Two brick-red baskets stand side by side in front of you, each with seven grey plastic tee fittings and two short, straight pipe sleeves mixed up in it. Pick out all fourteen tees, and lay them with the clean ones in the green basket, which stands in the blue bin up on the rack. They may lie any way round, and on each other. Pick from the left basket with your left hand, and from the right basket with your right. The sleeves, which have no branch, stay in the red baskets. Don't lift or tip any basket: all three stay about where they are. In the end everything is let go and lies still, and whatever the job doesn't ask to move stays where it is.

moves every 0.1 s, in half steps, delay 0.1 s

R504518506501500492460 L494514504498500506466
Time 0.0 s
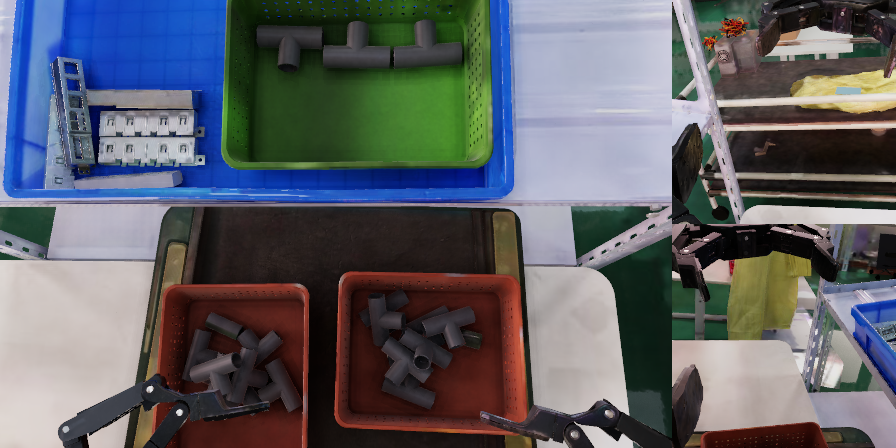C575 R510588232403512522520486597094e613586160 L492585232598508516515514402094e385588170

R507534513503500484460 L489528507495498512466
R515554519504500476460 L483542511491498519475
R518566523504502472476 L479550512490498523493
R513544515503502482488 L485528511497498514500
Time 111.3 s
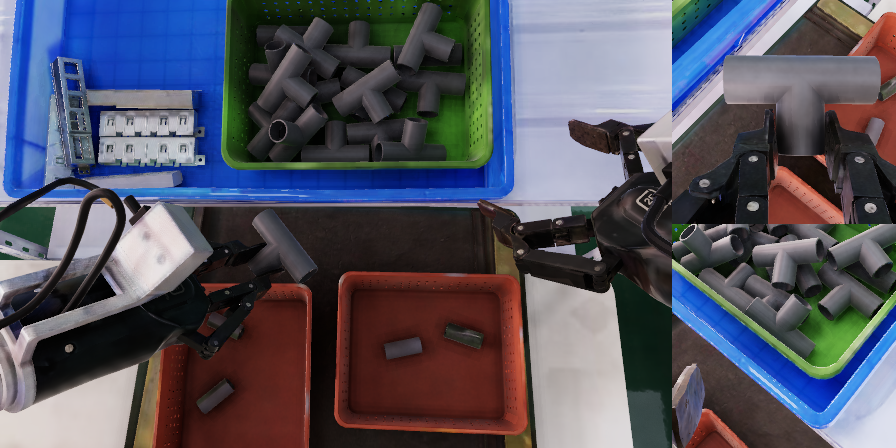C575 R531610293446559560575501567093e607558183 L478631277557571542560498420023e393567193

R519492481502496506500 L523474538506496494490
R522488476504490506500 L526474556506492494490
R532486474504490506500 L533468567509492493490
R519492481502496506500 L523476542506496494490
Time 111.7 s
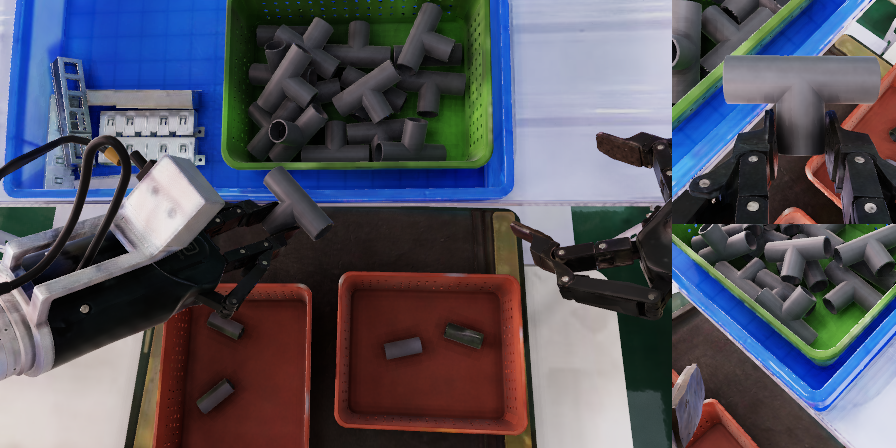C575 R536607287439555557569501572093e611560178 L483625288558566549565500424023e397568196

R515492483502496506500 L521486544506496494490
R517490481504492504500 L522492554506494494490
R523490482504496504500 L526494552506494494490
R517492485504496504500 L523496540504496496490
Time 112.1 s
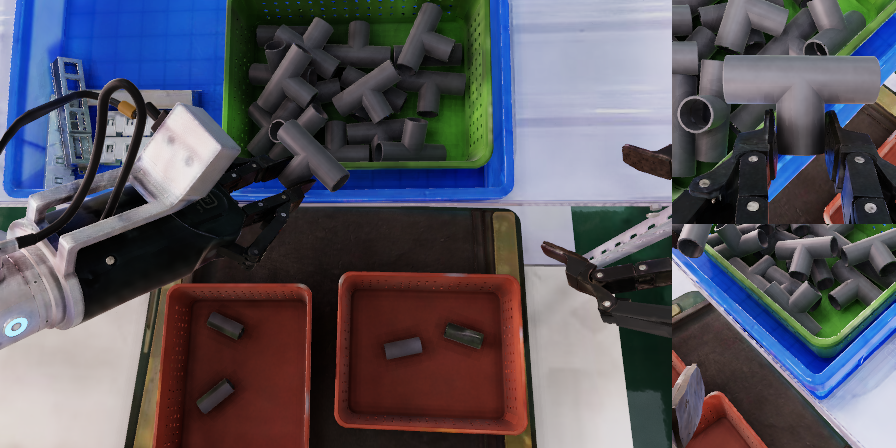C575 R540606284435552556566501575093e613561175 L487622298558561554568501426023e402569200

R513494487502496504500 L518496533504496496490
R511494491502498504500 L514496529
R509496491 L510500523
R509498493500498502500 L511498519502498498490
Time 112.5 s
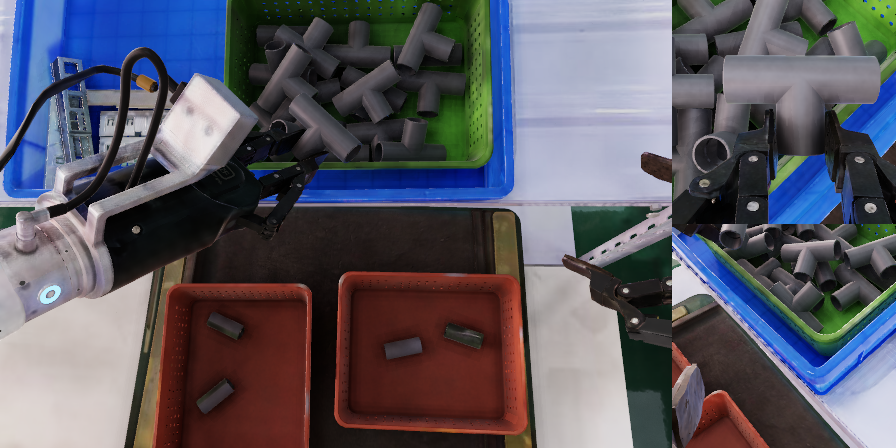C575 R543604281433550555564501577093e614562173 L489623304557559556569501428023e406570202

R505496492 L513492517
R504494496502498502500 L511496513502498498490
R504492496 L509498513
R508496495502498502500 L507500515502500498490
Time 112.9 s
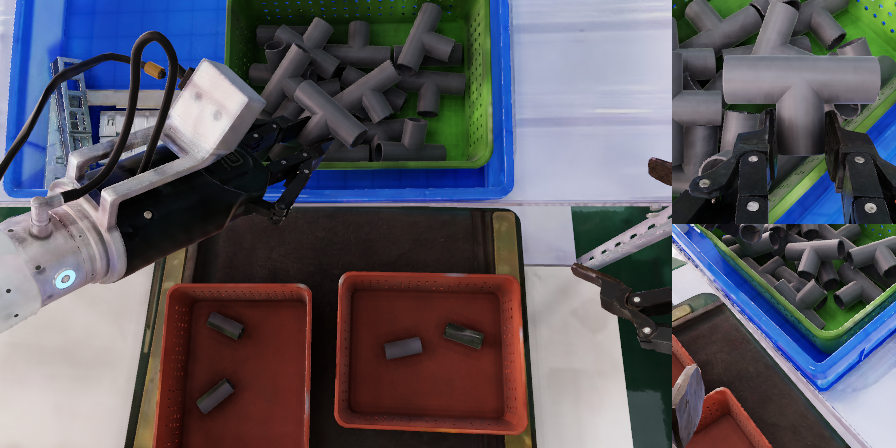C575 R544604280432549554562500578093e614562173 L491622308557558558571501429023e408570203

R504498496 L505500510
R502498498 L506496504
L506496500
L504496500
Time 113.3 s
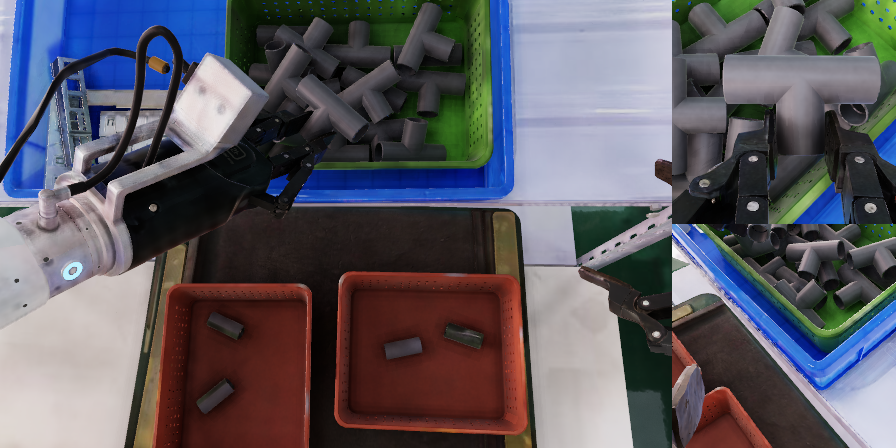C575 R545604279431548554562500579093e615563173 L491623309557558558571502429023e409571204

L504496500
L504496500
L504496500
L504496500
L504496500
L502496502
L502496502
L502496500
L504496500
L502496500
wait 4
L505498514500492500490
L508500529500484500490
L515502535502482502490
